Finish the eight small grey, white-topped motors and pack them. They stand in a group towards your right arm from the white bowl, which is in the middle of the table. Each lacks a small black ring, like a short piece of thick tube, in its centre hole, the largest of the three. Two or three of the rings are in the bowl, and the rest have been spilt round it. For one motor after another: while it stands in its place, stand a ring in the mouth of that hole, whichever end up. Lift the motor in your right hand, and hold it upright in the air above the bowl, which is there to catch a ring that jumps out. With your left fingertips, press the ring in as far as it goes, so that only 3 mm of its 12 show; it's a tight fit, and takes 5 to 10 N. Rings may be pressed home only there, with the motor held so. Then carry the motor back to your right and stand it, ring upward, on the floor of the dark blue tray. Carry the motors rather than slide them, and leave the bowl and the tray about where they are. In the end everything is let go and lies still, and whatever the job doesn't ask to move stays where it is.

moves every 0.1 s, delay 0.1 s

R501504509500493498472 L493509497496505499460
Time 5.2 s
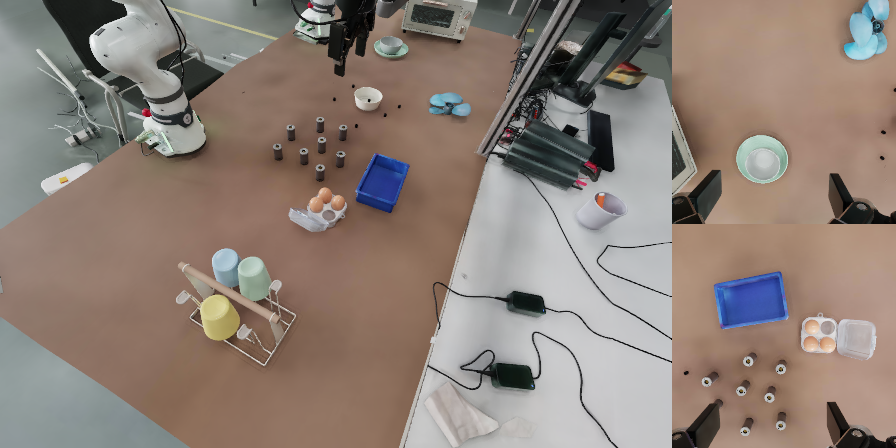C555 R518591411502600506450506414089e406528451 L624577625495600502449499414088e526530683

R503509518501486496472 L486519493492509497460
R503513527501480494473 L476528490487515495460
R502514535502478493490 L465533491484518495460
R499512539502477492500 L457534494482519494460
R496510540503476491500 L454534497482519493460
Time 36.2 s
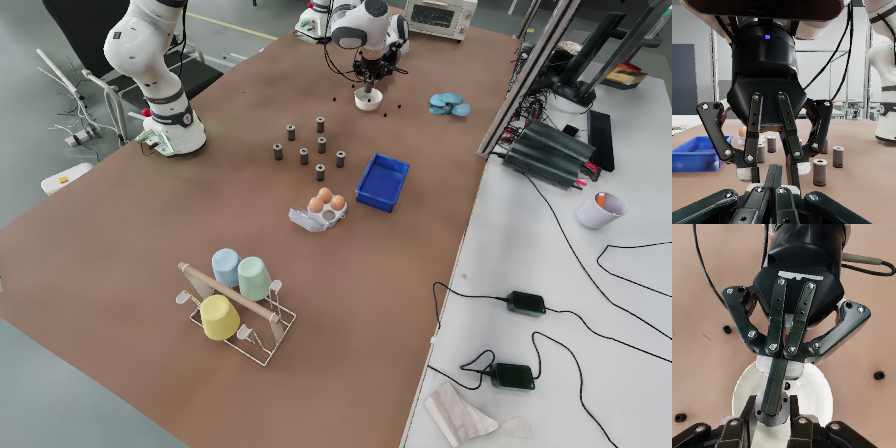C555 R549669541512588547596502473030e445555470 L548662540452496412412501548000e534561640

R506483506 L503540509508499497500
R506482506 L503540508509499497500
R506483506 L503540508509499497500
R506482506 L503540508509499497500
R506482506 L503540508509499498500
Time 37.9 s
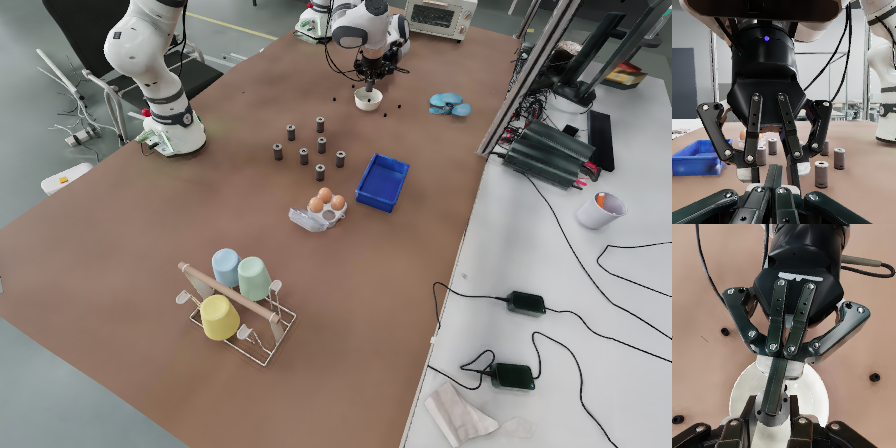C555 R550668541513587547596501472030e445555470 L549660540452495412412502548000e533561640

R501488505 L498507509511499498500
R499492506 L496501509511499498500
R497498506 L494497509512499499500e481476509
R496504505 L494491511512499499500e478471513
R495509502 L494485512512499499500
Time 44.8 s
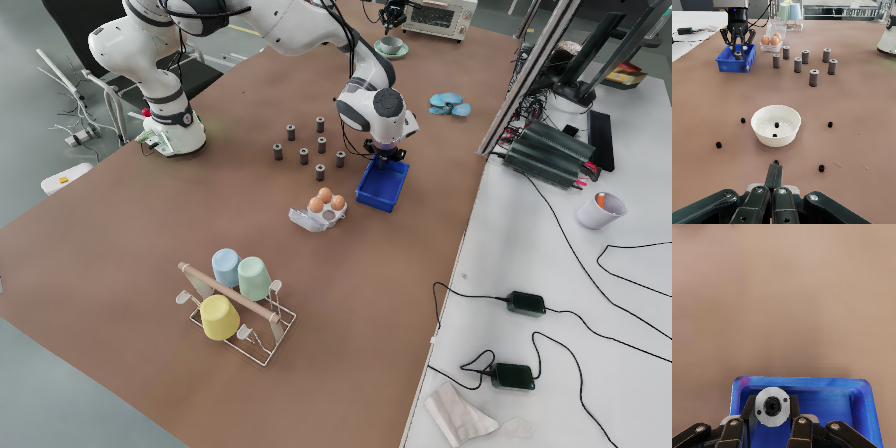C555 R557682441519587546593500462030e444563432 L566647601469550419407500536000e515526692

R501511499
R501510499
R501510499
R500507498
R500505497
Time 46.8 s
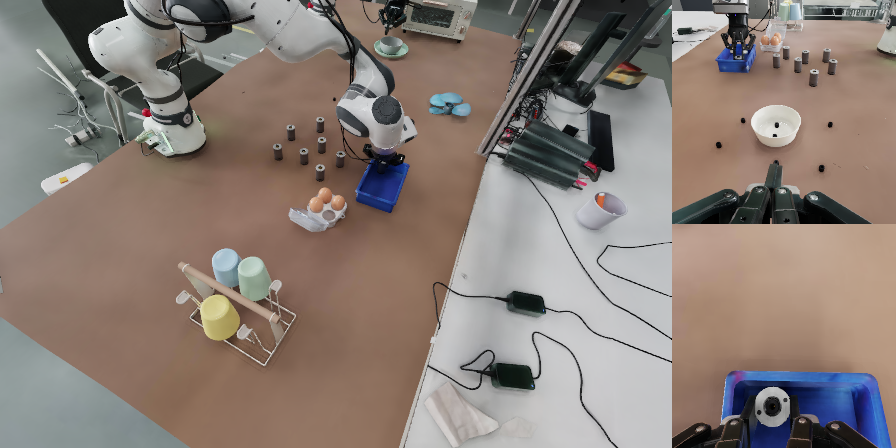C555 R557686441519587546593500462033e445565431 L566647601469550419407500536000e515526692

R499502499
R498500500
R497499501
R497498501
R497497502
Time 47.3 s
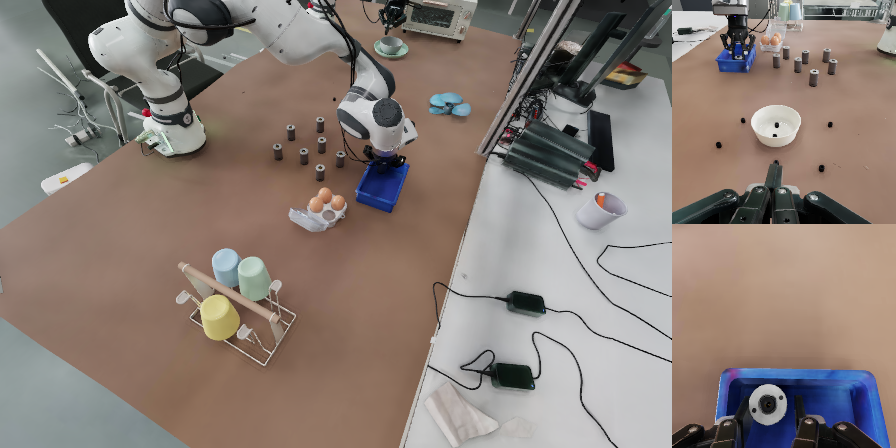C555 R558687440520586546592500462039e446566431 L566647601469550419407500536000e515526692

R497497501
R497497501
R497498502
R497498502
R494489501
R492480501
R491465501
R490451503
R487444512
R483444521
R475456539
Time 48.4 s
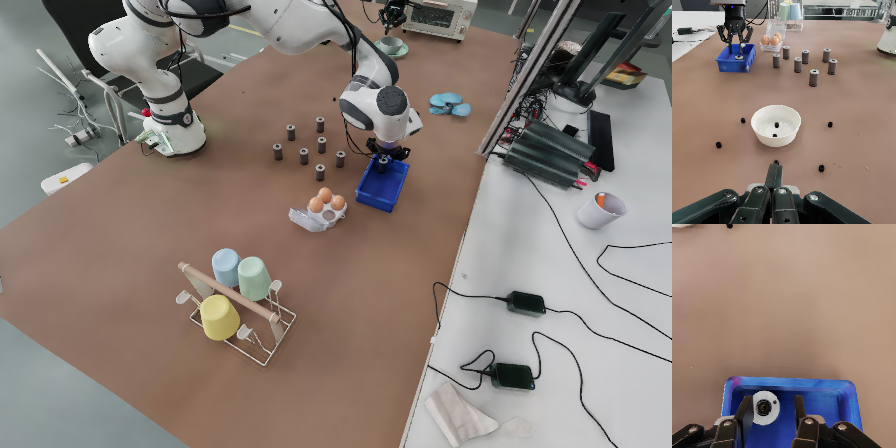C555 R560675441520586546593498463039e443561433 L566647601469550419407500536000e515526692

R467470555
R459483570500500503500
R454490578
R451493583500500501500
R449493583500500501500
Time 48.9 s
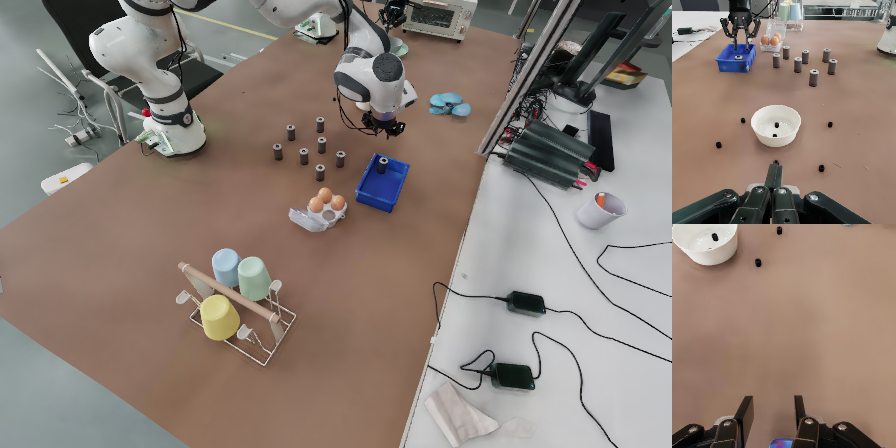C555 R554670462518586547594499466039e439553439 L566647601469550419407500536000e515526692

R448492580
R448491577500501502500
R448491576500501502500
R449492575499501501500
R450493574499501501500
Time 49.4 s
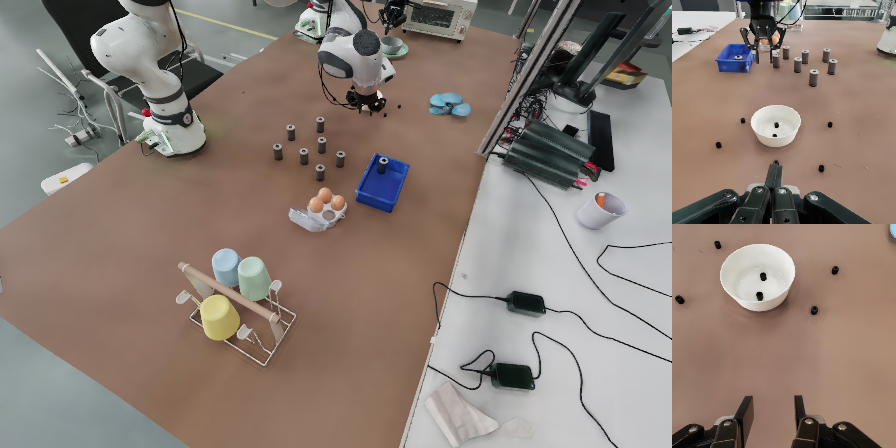C555 R540670497515586549596499471039e436546450 L566647601469550419407500536000e515526692

R451493573
R451493572499501501500
R453493569
R455494564499501501500
R457494559
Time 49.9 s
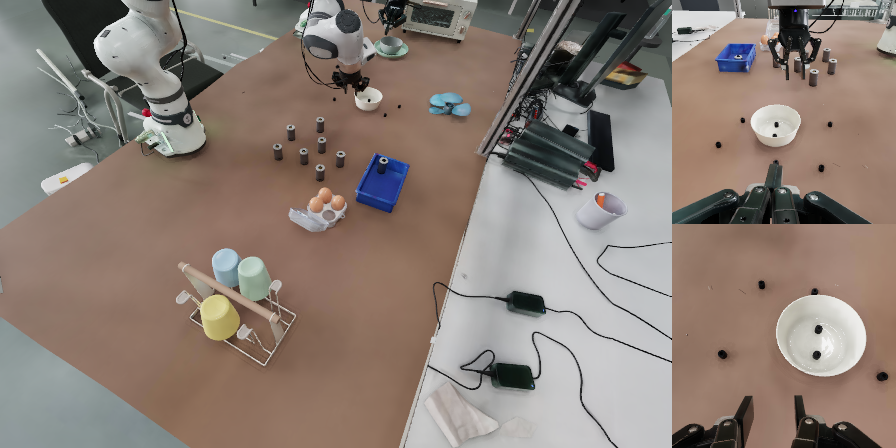C555 R529671526514586550597499475039e435543459 L566647601469550419407500536000e515526692

R461498551498501501500
R464503546
R470514534
R475525523498502501500
R483535509
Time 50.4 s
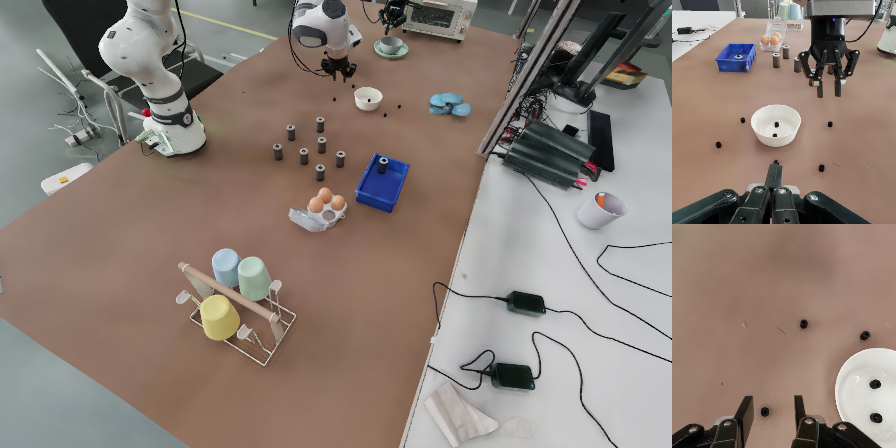C555 R518672548513586550597499477039e435544467 L566647601469550419407500536000e515526692

R489540500499501502500
R493538495
R497532494
R499522496
R499515498
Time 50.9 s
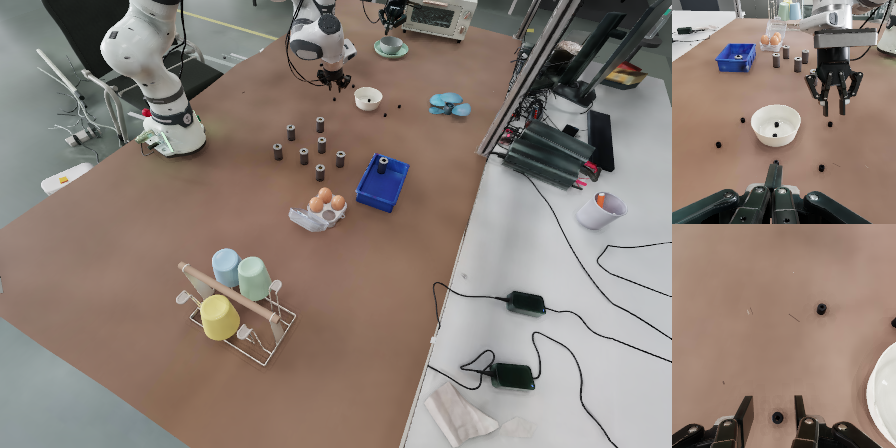C555 R515685550511586549597501476039e441550469 L566647601469550419407500536000e515526692

R499507498
R498502498
R497500497
R497499497
R496499497
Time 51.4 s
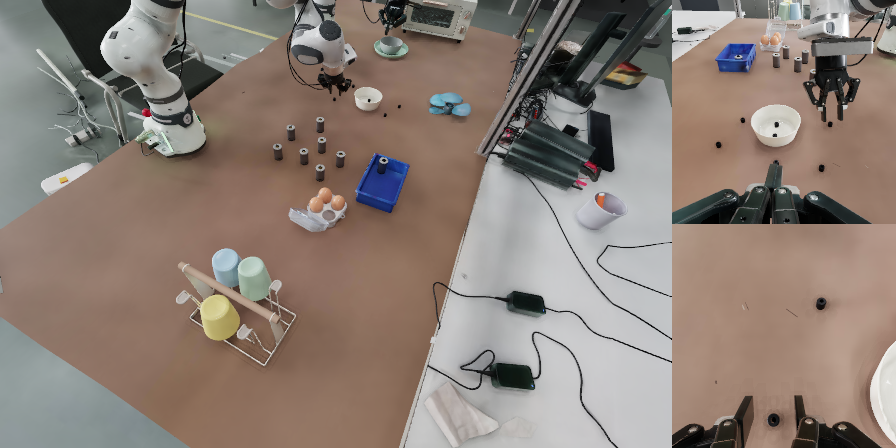C555 R515688550511586550597501476039e444553469 L566647601469550419407500536000e515526692

R496499497
R496499497
R496499497
R496499497
R496499497
R495500497
R495500497
R495499497
R496499498
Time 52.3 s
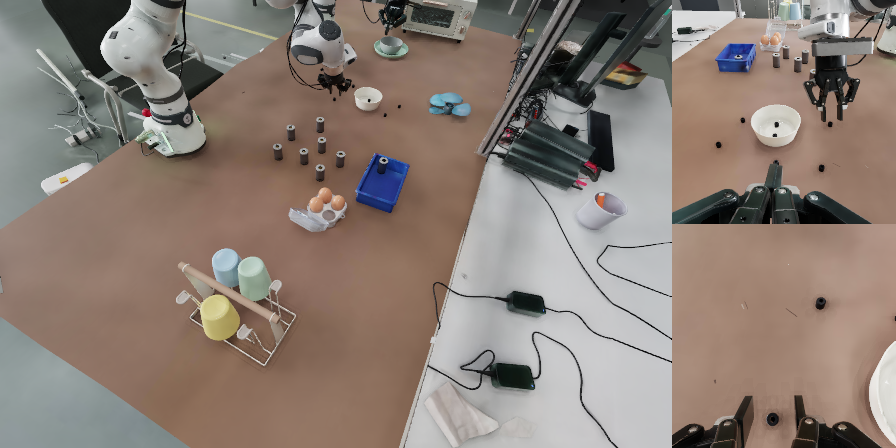C555 R515688550511586549597501476039e444553469 L566647601469550419407500536000e515526692

R496499498
R496499498
R496499498
R496499498
R496498498
R497498498
R498497499
R499496499
R499496499
R499496499
R499496499
R499501498500500500491
R499504498500500500491
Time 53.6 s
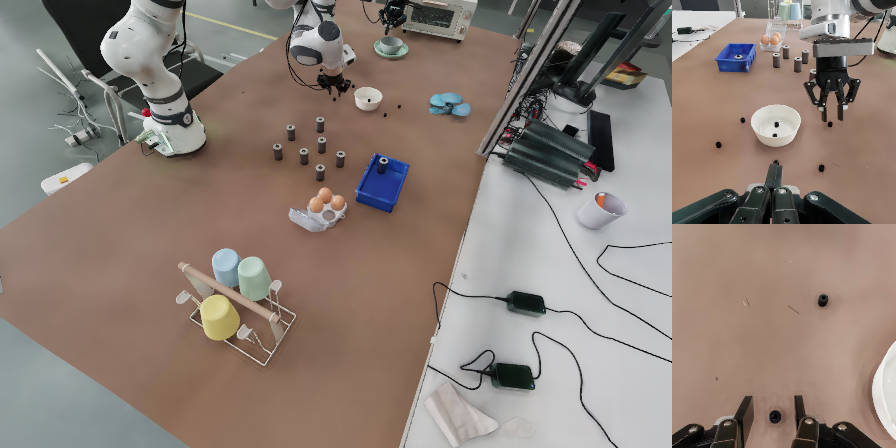C555 R515689549511586549597500476038e444553469 L566647601469550419407500536000e515526692

R499506498500500500492
R500508498
R501511499
R501510499
R502512500
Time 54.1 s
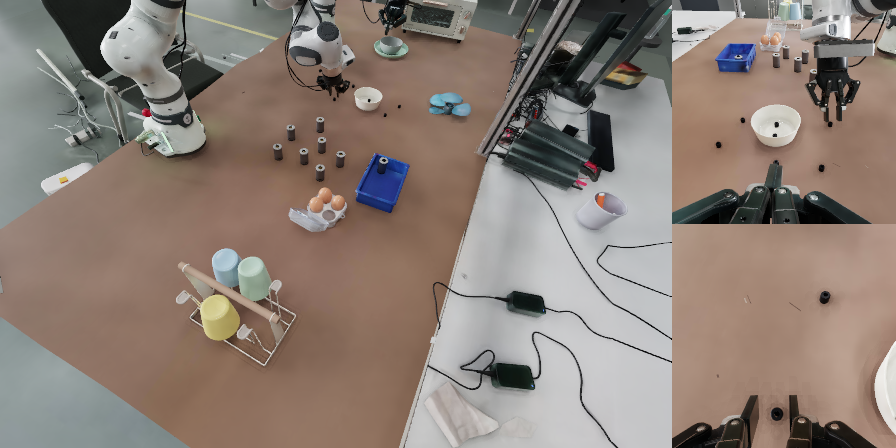C555 R514690549512587548597500476030e444553469 L566647601469550419407500536000e515526692

R502514500
R503513500
R503512500
R504509500
R504507501
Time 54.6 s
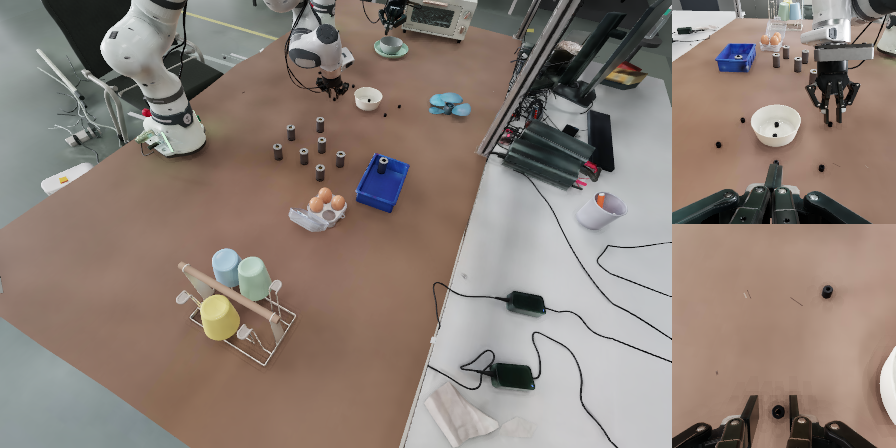C555 R514692549512587548597500476030e444554469 L566647601469550419407500536000e515526692

R504507501
R504506501
R504506501
R504506501
R504506501
R504506501
R504506501
R505505501
R505503502
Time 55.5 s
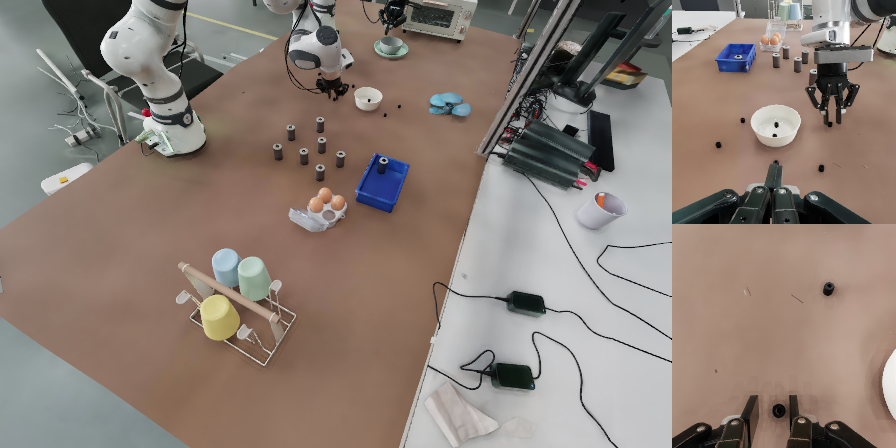C555 R514693548511587548597500476030e445555469 L566647601469550419407500536000e515526692

R504501501
R503499501
R502499501
R502498501
R502498501
R502498501
R501499501
R501499500
R501499500500500500471
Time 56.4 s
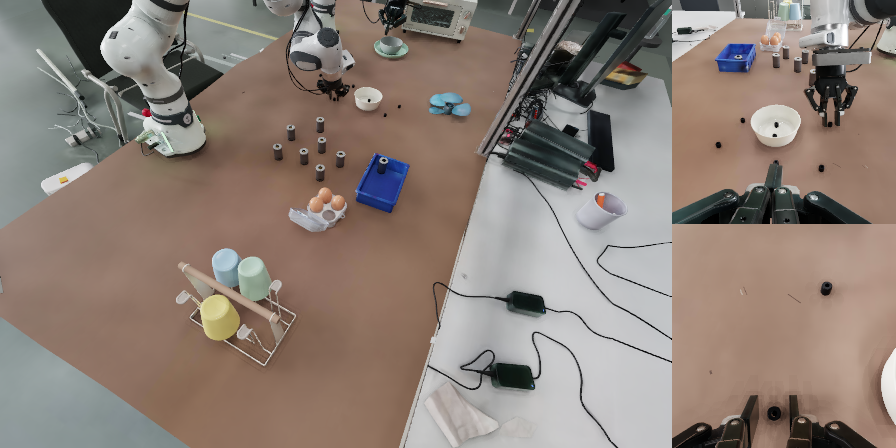C555 R514694549512587549597500476030e446556469 L566647601469550419407500536000e515526692

R501499500500500500471
R501499500500500500472
R501499500500501500489
R501499500500501500489
R501499501500501500489
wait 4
R498488499
R496477496
R496461496
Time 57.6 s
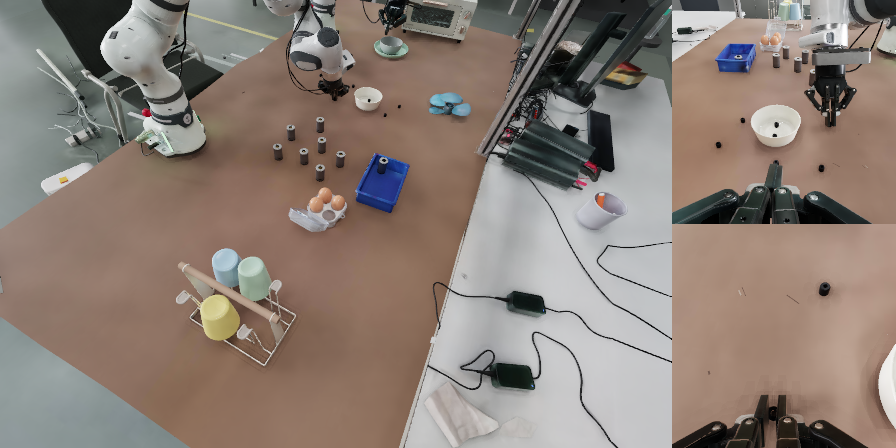C555 R515693549512587549597500476011e445555468 L566647601469550419407500536000e515526692

R495446496500502501490
R490439490500503501490
R485439483499504502490
R478451466499504502490
R474462453498505503490
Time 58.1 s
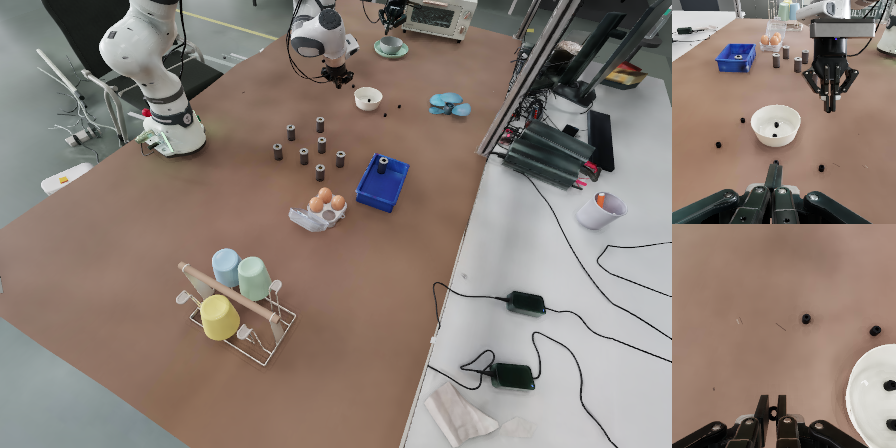C555 R518678549515586550597498474011e439547467 L566647601469550419407500536000e515526692

R468476436499506503490
R465486425499506503490
R463492420499505502490
R463494420498505502490
R464494427498505502490
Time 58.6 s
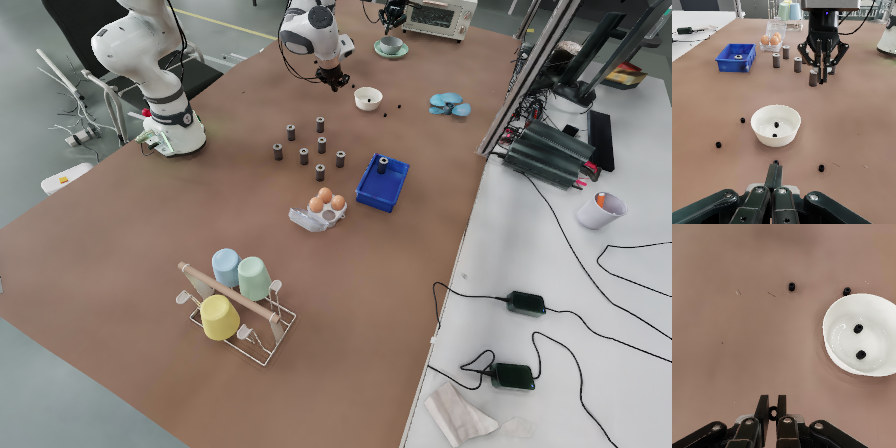C555 R513672527518585549594499467011e428538457 L566647601469550419407500536000e515526692

R465494434498504502490
R468495442498504501490
R470496447498504501490
R473501456498503501490
R475505463498503501490
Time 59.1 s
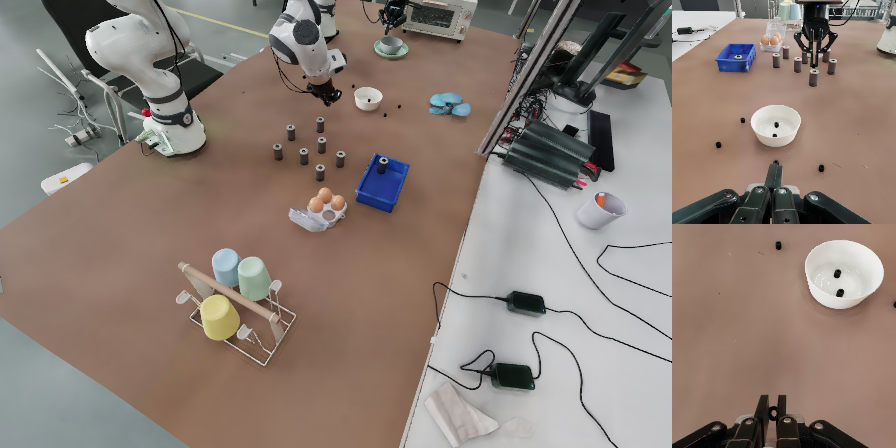C555 R507672503520585548592500462011e419533451 L566647601469550419407500536000e515526692

R479510476
R483513487
R487512494
R491512498
R493510500
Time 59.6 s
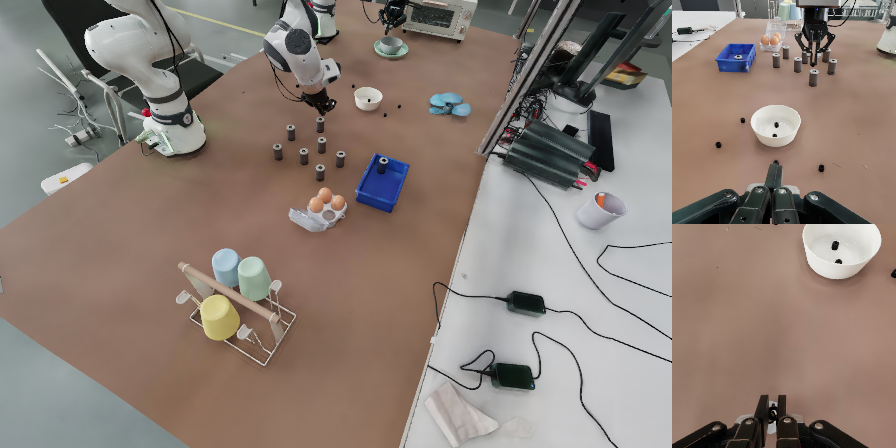C555 R503676495520587546592500460011e418533449 L566647601469550419407500536000e515526692

R494508501
R494505501
R495504500
R495503500
R495502500
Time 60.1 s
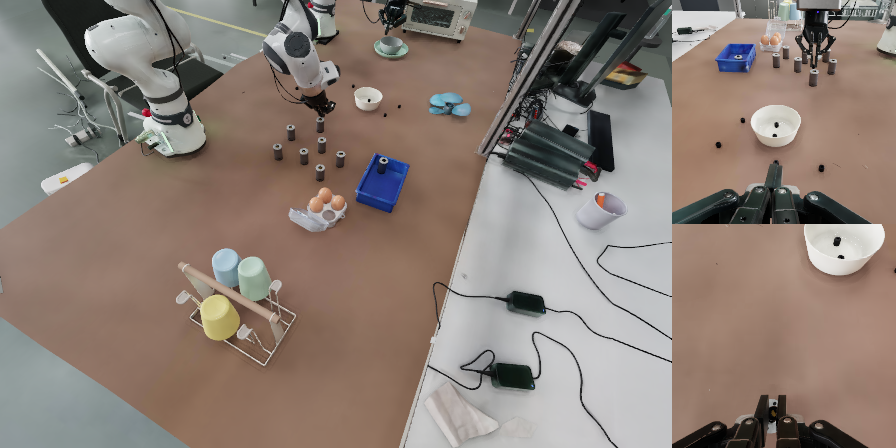C555 R502678495520587546592500460011e419534447 L566647601469550419407500536000e515526692

R495502500
R495502500
R495502500
R495502500
R495502500
R496502500
R498501500
hold
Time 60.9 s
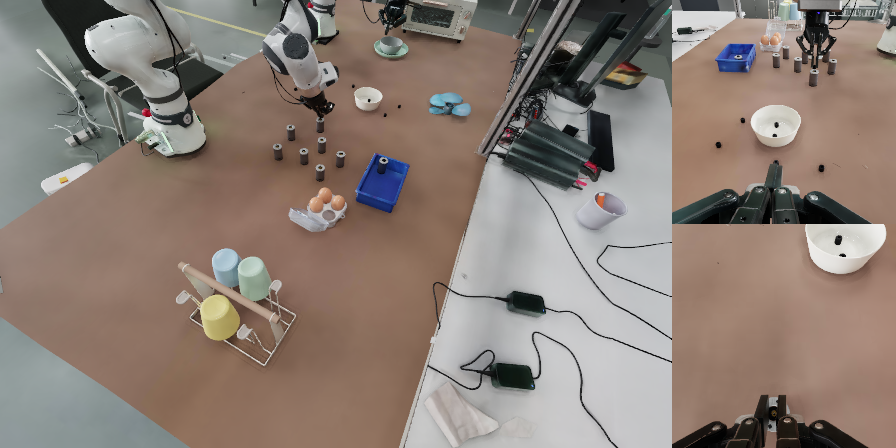C555 R501678495520586546592500460011e419534447 L566647601469550419407500536000e515526692

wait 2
R500501500
R500502500
R500503500
R499504500
R499505500
R500505500
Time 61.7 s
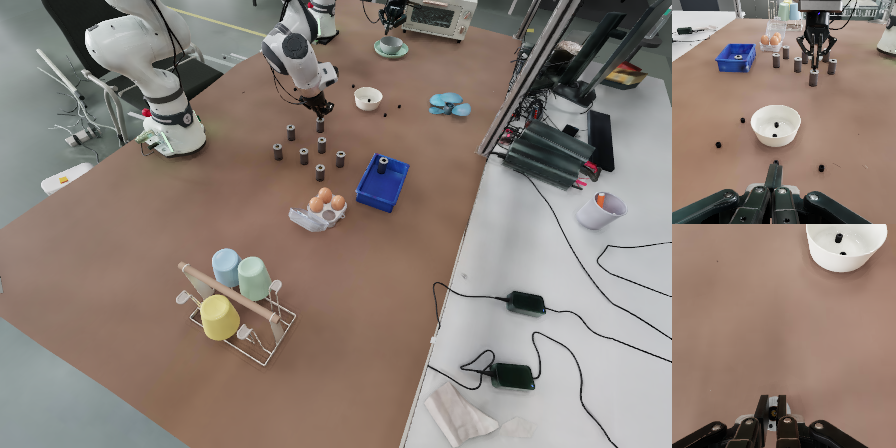C555 R501679495520587546592500460011e419534448 L566647601469550419407500536000e515526692

R500506501
R501506501
R501504501
R501503501
R502502501
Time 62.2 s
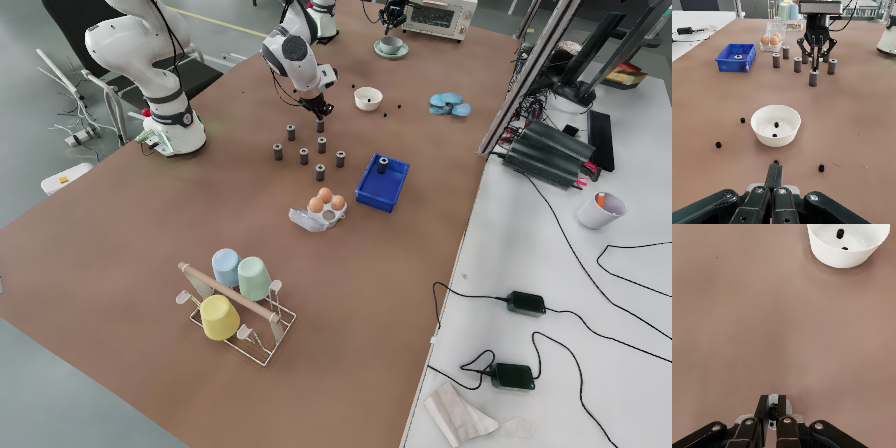C555 R500680495520587546591500460011e420535447 L566647601469550419407500536000e515526692

R502501501
R502501501
R502501501
R502501501
R502501501
R502500501
R502500501
R502500501
R502500501
R502500501
R502500501
R502500501
R502500501
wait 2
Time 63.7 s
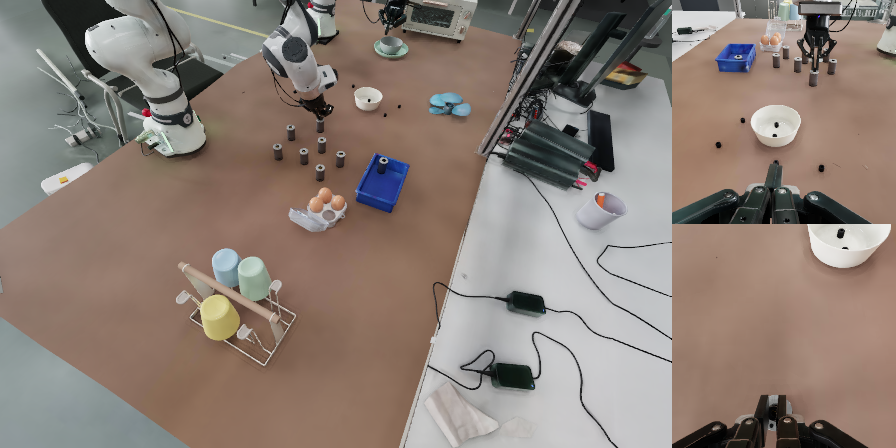C555 R501681495520586546591500460012e421535446 L566647601469550419407500536000e515526692

hold
hold
hold
R501499500499500500539
R500499500499500500539
R500499500500500500539
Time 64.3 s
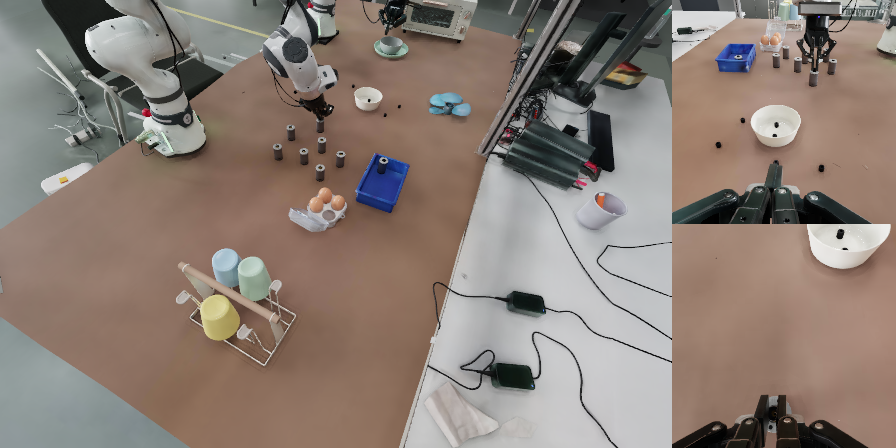C555 R501681496520586546591500460018e421535446 L566647601469550419407500536000e515526692

R500499499500500500527
R500499499500500500514
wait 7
R499503498
R499506497
R498509497
R498512497
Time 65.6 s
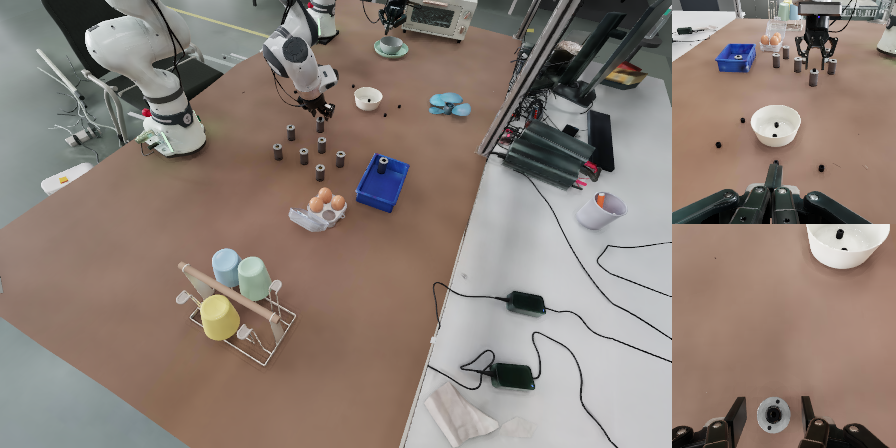C555 R501681495521586546591500460050e422536446 L566647601469550419407500536000e515526692

R498512497
R498513498
R498512498
R499511499
R500508500
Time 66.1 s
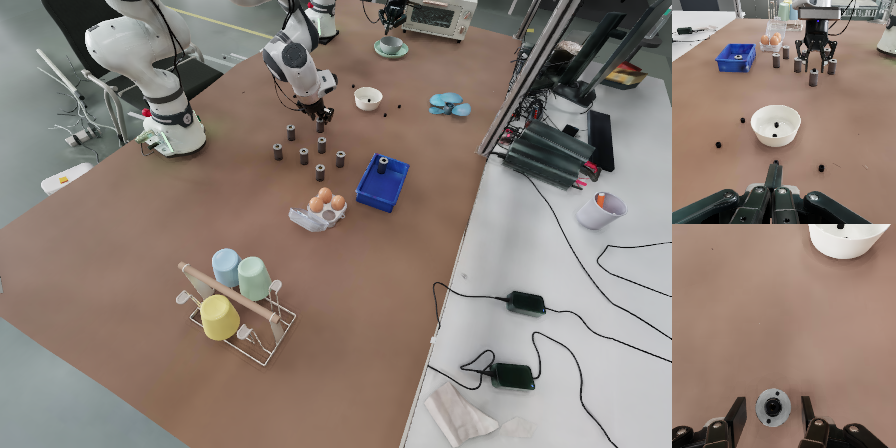C555 R500685494520587546591500459050e424538443 L566647601469550419407500536000e515526692

R501505500
R501503500
R501502500
hold
hold
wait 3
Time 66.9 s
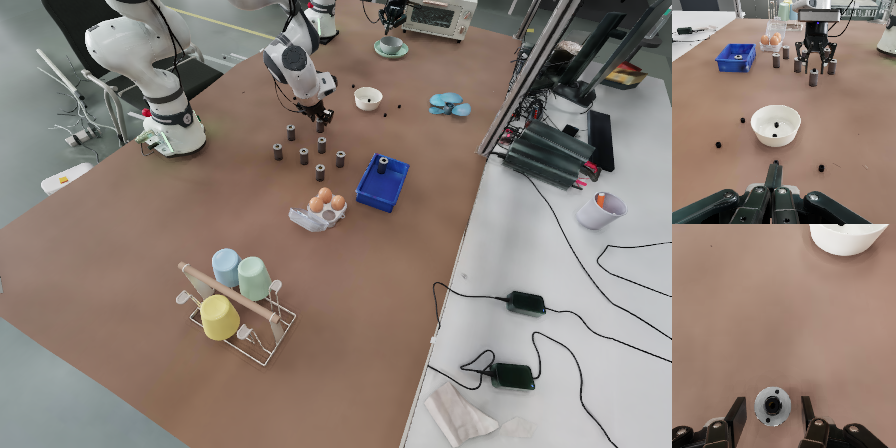C555 R500686494520586546591500459050e425539442 L566647601469550419407500536000e515526692

hold
hold
hold
hold
hold
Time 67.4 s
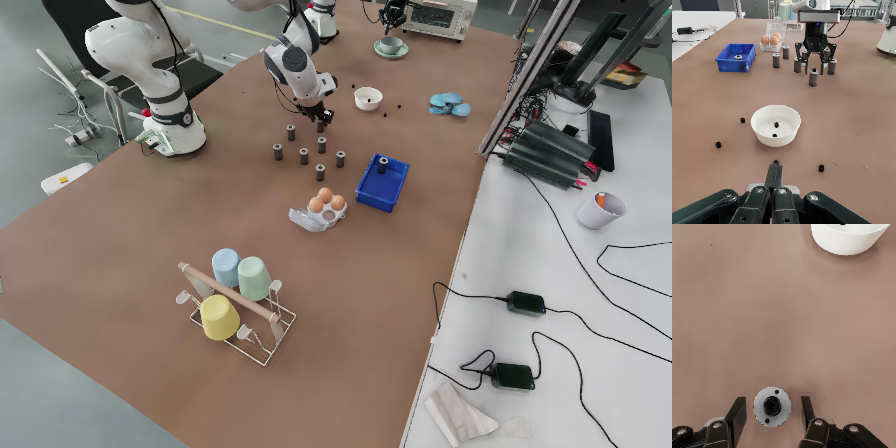C555 R500686494520586546592500460050e425539442 L566647601469550419407500536000e515526692

hold
R500499500500500500460
R500499500500500500460
R500499500500500500460
R499499500500500500468
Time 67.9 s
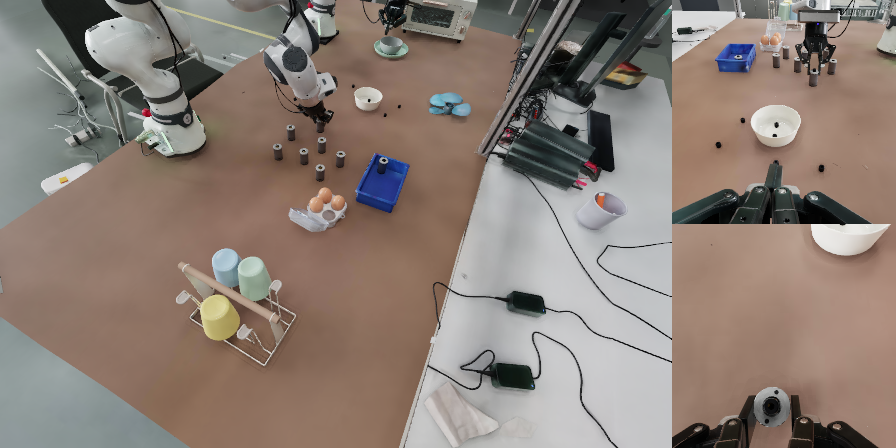C555 R501686494520586546592500460031e425539442 L566647601469550419407500536000e515526692

R499500500500500500470
R499500500500500500470
R499500500500500500470
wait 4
R498490499
R496480497
R496463497
R495448497
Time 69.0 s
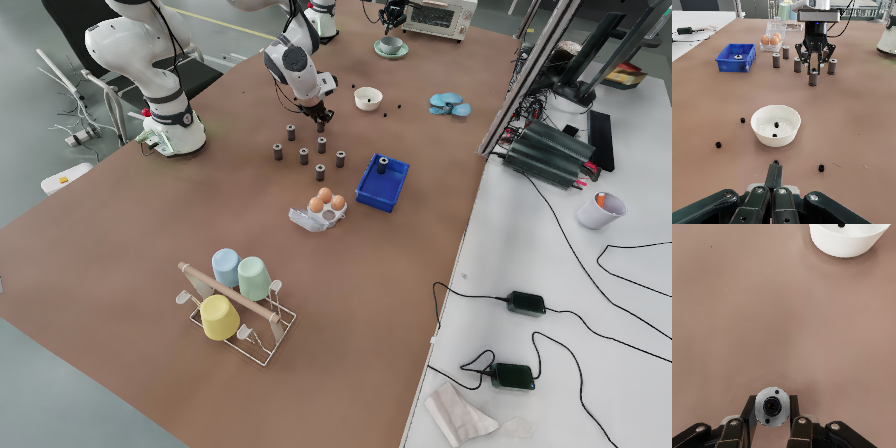C555 R501685495521586547592500460030e424538442 L566647601469550419407500536000e515526692

R496439498
R496437499496500501490
R503447508495500502490
R512457516495500501490
R527472531496500501490
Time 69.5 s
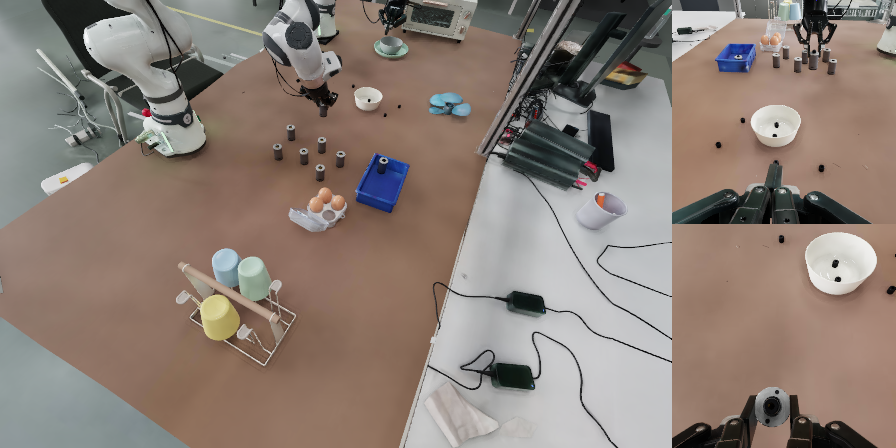C555 R504668496519585549593500463030e412530451 L566647601469550419407500536000e515526692

R539484542498499501490
R551492553500498501490 L497499489497501501500
R560499560502498501490 L494499478495501502500
R563505561504498501490 L489499461492502503500
R563507559504498501490 L486501448490504504500
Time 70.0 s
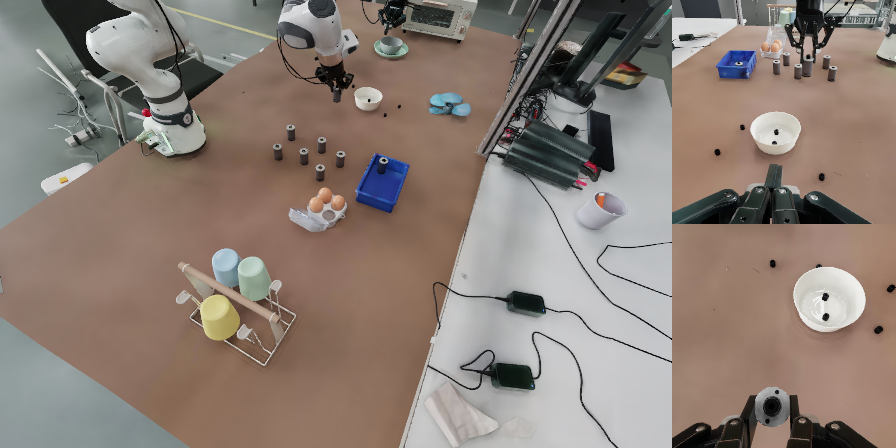C555 R517662511517588544594498467030e418533454 L565646598468546417406499535000e515526689

R559507554504499501490 L482502433488505505500
R556504551503499501490 L480504424487506506500
R549501546 L480506422487506506500
R545498542501499502490 L481507424487506506500
R539496537 L483506430488506506500
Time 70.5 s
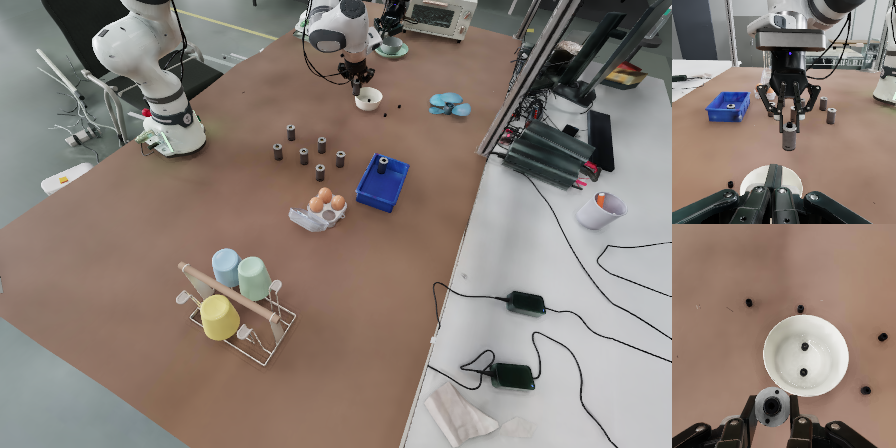C555 R536665529516586547595498470030e437545456 L557643573462528412408499540000e518531672

R535495533500499502490 L485504435488505505500
R529495529 L487504442489505505500
R525495525500499501490 L488504448489504504500
R519495521 L490510457491504504500
R515495517 L492516464492503504500
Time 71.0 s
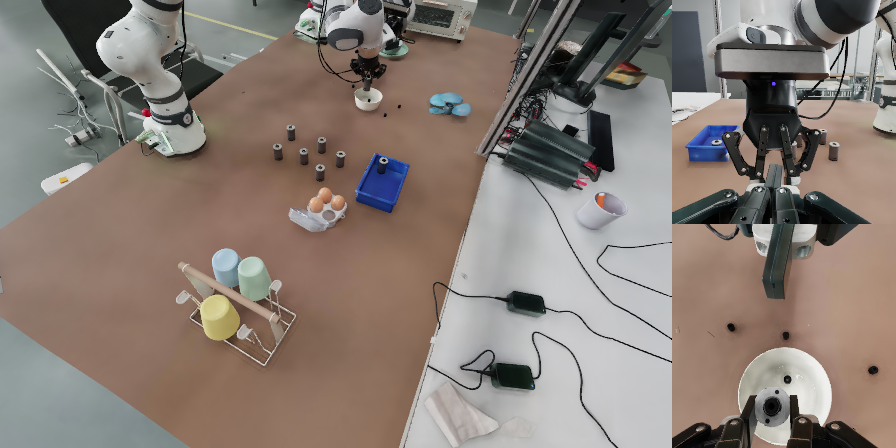C555 R547666538515586548596499472030e444553461 L551644550455511411411499545000e521541654

R510494513 L496521475494502503500
R506494510 L499522484495501502500
R503493508 L501518491496501502500
R502493507 L503513494497500502500
R501493506 L503505496
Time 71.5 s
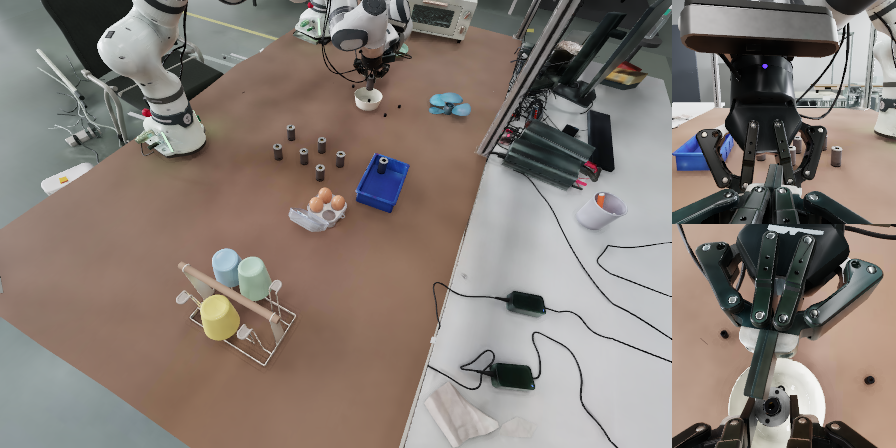C555 R550666540515586548596499473030e446556462 L548652542453506412412500547000e524550645

R501492506 L503500497
R501492507 L502497498
R501492507 L502496499
R501493507 L502496500
R501493507 L502496500
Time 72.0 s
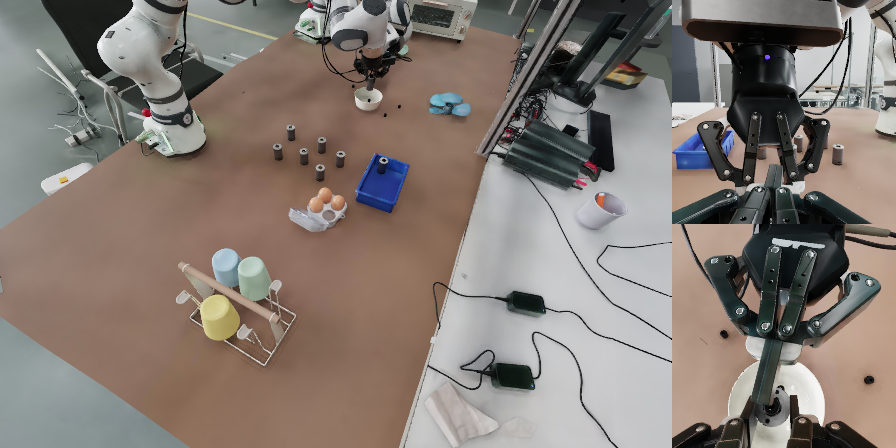C555 R550666540515586548596499473030e446556462 L549653541453505412412500547000e525552643

R501493507 L501497500
R501493507 L501497500
R501493507 L500498499
R501493506 L500498499
R501495504 L500498500
